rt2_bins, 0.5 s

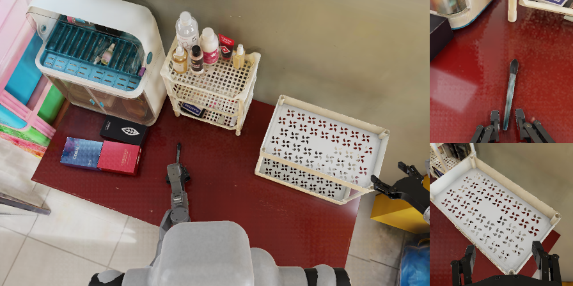R 257 -432 470, 73 32 -60, 39 -92 -1, 72. L 403 143 14, 86 11 -50, 14 -99 2, 21. Camera 64 -11 1344, 31 1 -95, -2 -100 -1

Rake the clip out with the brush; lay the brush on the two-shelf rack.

0 128 128 128 128 128 128 0 132 128 130 129 125 128 183
